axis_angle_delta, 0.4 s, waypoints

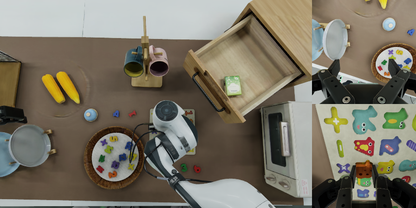R 477 -48 23, -18 0 -98, 1 -100 0, 33. L 489 418 355, -10 1 -100, 35 -94 -4, 87. Camera 481 -15 859, 15 0 -99, 1 -100 0

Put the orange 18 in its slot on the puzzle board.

right position: 0.2 0.0 -0.1; rotation: -0.55 -0.84 0.05 0.3; gripper: 0.0
left gripper: 8.8
